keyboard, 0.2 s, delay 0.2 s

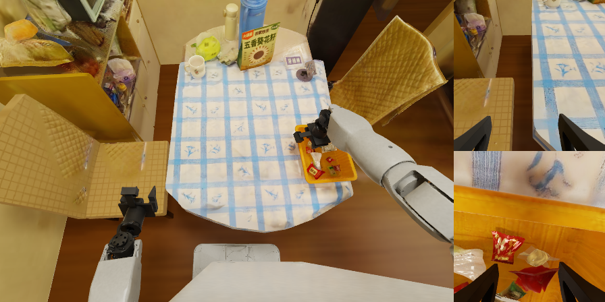R 382 908 438, 0 100 0, -21 1 98, 54. L -284 771 188, 0 47 89, 100 0 0, 61. Base. Head 0 66. Camera 959, 0 92 40, 100 0 0

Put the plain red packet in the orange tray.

R> d7 r40 s4 i1 x1
